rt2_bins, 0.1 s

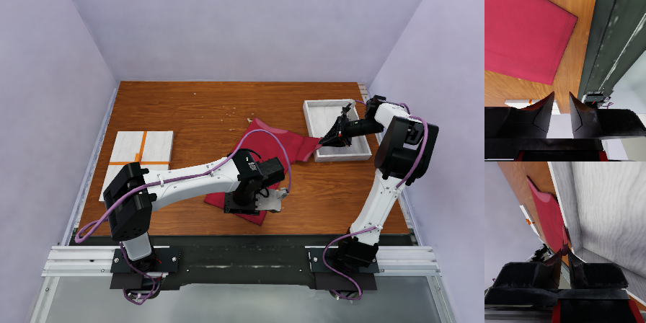R 408 -291 69, 23 73 -64, -20 -61 -77, 11. L 143 46 105, 1 2 -100, -100 5 -1, 30. Camera -118 20 844, 49 -1 -87, 0 -100 2

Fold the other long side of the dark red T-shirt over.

0 128 128 128 128 128 128 255 127 119 127 128 128 120 167
